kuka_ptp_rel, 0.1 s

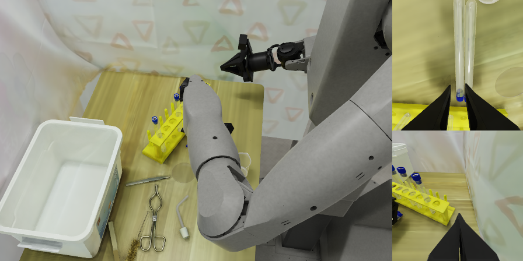R joints 45 -6 -1 126 -4 -12 -4, 354 -247 134, 93 -3 -36, -2 -100 4, 0. L joints 48 28 -89 -95 -43 -36 76, 401 -25 27, -9 3 -100, 32 95 0, 25. Camera 318 697 1002, 8 -61 -79, -99 -13 0

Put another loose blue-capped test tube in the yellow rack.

L: PTP_REL {A1 -0.05, A2 -0.07, A3 -0.02, A4 0.17, A5 -0.16, A6 -0.05, A7 -0.16}
L: GRIP(26.1)
